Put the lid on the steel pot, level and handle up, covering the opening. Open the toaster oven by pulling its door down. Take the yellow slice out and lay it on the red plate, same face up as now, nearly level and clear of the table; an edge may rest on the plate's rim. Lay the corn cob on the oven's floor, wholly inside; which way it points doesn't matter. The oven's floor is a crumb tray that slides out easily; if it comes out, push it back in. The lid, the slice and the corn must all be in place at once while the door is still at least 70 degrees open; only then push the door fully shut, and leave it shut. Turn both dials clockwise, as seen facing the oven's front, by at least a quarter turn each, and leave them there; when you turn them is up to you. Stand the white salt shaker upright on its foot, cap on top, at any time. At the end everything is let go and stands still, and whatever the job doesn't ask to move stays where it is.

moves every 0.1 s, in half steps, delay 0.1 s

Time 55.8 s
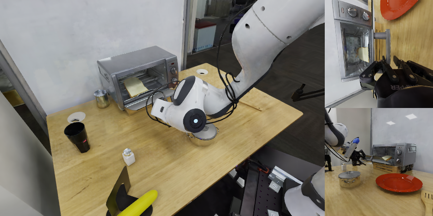C541 R495632399472556578535581454036e583507325

R507534490514504510500
R508532486510502507500
R513516468507502506500
R520500452
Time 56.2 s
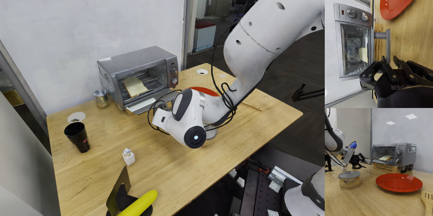C541 R495637399471549582533586460036e579509326

R525486432
R534468424
R536444429500504506500
R535426433498504508500
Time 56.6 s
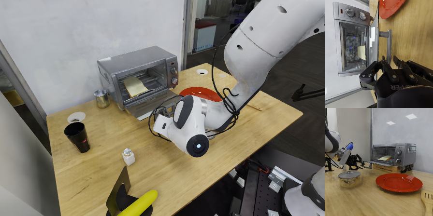C541 R496638393470549582534586461036e578509325

R525388455494502515500
R519358476491500518500
R504378509489500516500
R494408538489500509500
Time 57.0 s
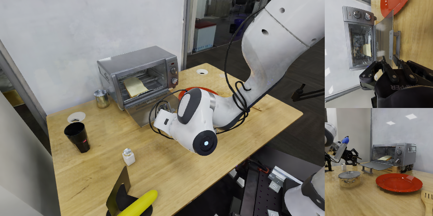C541 R494625387466549580528587459036e587503319

R485446552490502506500
R470474562491502502500
R454488566491500502500
R443496569489500501500
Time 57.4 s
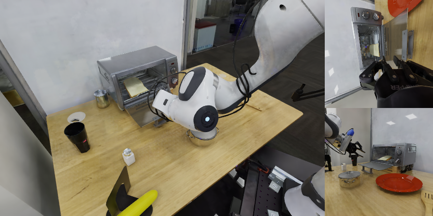C541 R491614395463549579524587458036e592500319

R455504550490500499500
R454506552490500499500e460526524
R455506548492500500500e462526523
R454502547492500500500
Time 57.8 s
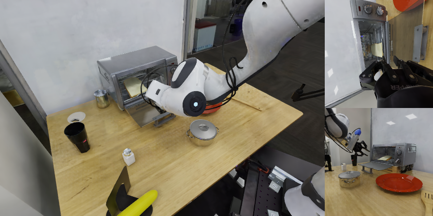C541 R485613404463551578524586455036e588503324

R455500541494498500500
R462502531494498500500
R470506525492498500500
R478510521492500500500
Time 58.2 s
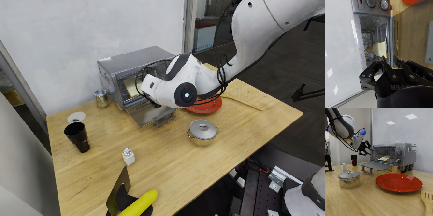C541 R479612411462551577524586455036e584506327

R483510518492500498500
R485510517492500498500
R486510515492498498500
R486510515492498498500
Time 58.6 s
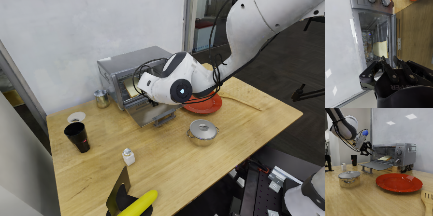C541 R476613414462553576525585454036e582508329

R487510515492498498500
R490508512492500498500
R493506504494500500500
R496504501494500500500
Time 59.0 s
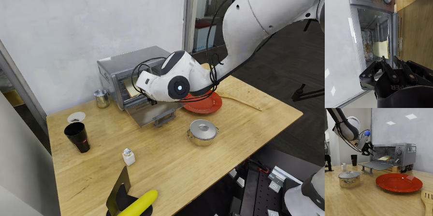C541 R475613416462554575526584453036e581510330

R497504497
R499504496
R501504496
R501502496
R501502496
R501502496
R501502496
R501502496
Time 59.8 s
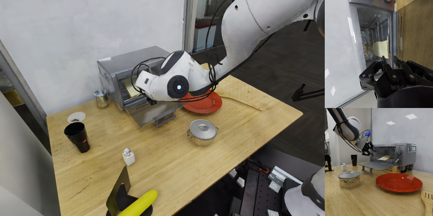C541 R474614416461555574526584452036e580510331

hold
hold
hold
hold
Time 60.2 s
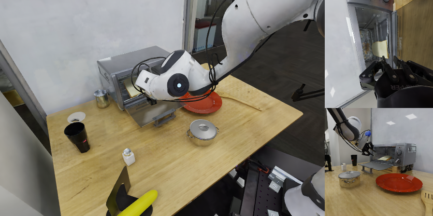C541 R474614416461556573526583450036e580510331

hold
hold
R501496504496508513490
R504494509492516527490
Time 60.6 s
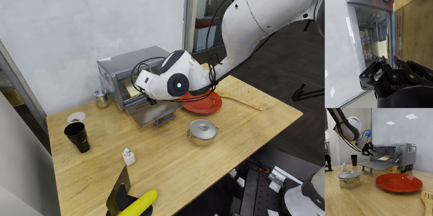C541 R474614416461556573526583450035e580510331

R504492514489522540492
R506490516487526546500
R509488519486526550500
R509486521488528551500
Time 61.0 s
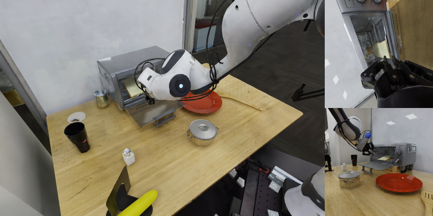C541 R475614417460554574506582443026e581510331

R507484519487528553500
R507482519489528553500
R506482516489528553500
R508482517490528551500
